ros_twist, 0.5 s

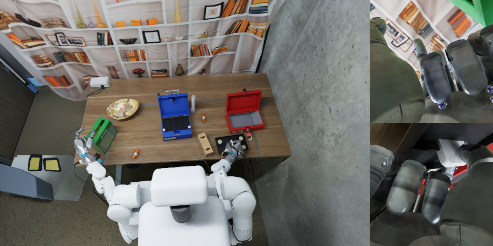R 377 -355 58, 65 3 -76, -4 100 0, 8, tips -50 -152 231, -50 -165 230, -27 -142 136, -6 -143 132, 16 -145 129. L 446 522 247, 93 -30 -19, 29 95 -10, 42, tips -52 143 228, -51 196 229, -21 153 127, 0 156 123, 20 157 118. Camera -143 -14 1345, 47 -3 -88, -8 -100 -1

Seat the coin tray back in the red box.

right_twist: {linear: {x: 0.055, y: -0.047, z: 0.057}, angular: {x: 0.01, y: -0.04, z: 0.02}}
right_gripper: {position: 0.000}
right_thumb: {thumb_x: 0.000, thumb_y: 0.000, thumb_z: 0.000}
right_index: {index_x: 0.000, index_y: 0.000, index_z: 0.000}
right_middle: {middle_x: 0.000, middle_y: 0.000, middle_z: 0.000}
right_ring: {ring_x: 0.000, ring_y: 0.000, ring_z: 0.000}
right_little: {little_x: 0.000, little_y: 0.000, little_z: 0.000}
left_twist: {linear: {x: 0.008, y: -0.085, z: 0.009}, angular: {x: 0.16, y: 0.26, z: 0.01}}
left_gripper: {position: 0.045}
left_thumb: {thumb_x: 0.000, thumb_y: 0.000, thumb_z: 0.000}
left_index: {index_x: 0.000, index_y: 0.000, index_z: 0.000}
left_middle: {middle_x: 0.000, middle_y: 0.000, middle_z: 0.000}
left_ring: {ring_x: 0.000, ring_y: 0.000, ring_z: 0.000}
left_little: {little_x: 0.000, little_y: 0.000, little_z: 0.000}
